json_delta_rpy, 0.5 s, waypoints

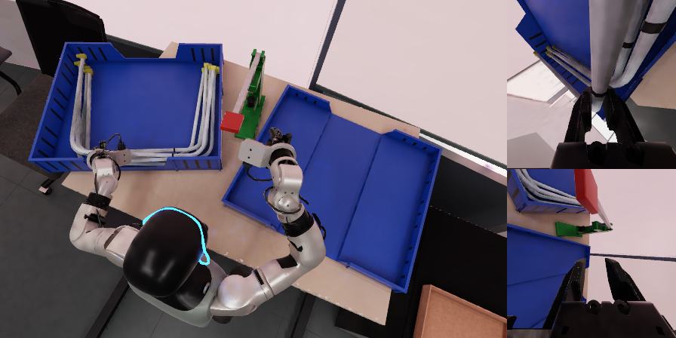R 378 -52 345, 72 49 -49, 53 6 84, 29. L 209 480 94, 38 70 -61, -67 -25 -70, 13. Camera 20 -142 964, 38 14 -92, 43 -90 4

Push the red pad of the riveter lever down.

{"right": {"position": {"x": 0.0, "y": 0.2, "z": -0.1}, "rotation": {"roll": 0.0, "pitch": -0.1, "yaw": 0.0}, "grip": 0.37}, "left": {"position": {"x": -2.3, "y": -4.7, "z": -26.8}, "rotation": {"roll": 0.1, "pitch": 0.4, "yaw": 0.3}, "grip": 0.00}}
